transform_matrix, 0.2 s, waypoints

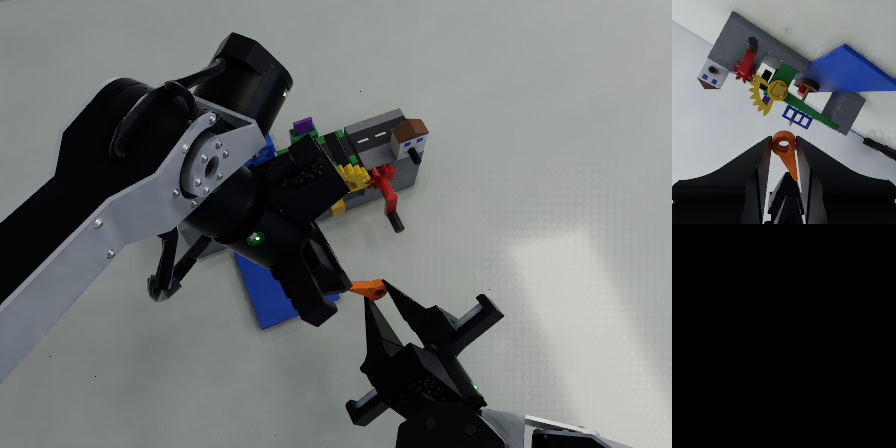R 249 -76 133, 93 20 -32, -34 81 -48, 21. L 269 -34 179, -18 -50 -85, 93 19 -31, 28. Camera 109 2 636, 41 -9 -91, -22 -98 0
right matrix: -0.167 -0.336 0.927 0.249 -0.549 0.813 0.196 -0.076 -0.819 -0.476 -0.321 0.133; gripper: 0.021
left matrix: -0.320 0.930 -0.181 0.269 0.843 0.192 -0.503 -0.034 -0.433 -0.314 -0.845 0.179; gripper: 0.028

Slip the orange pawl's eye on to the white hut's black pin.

right gripper: 0.000
left matrix: -0.318 0.930 -0.182 0.264 0.840 0.188 -0.508 -0.039 -0.439 -0.315 -0.842 0.169
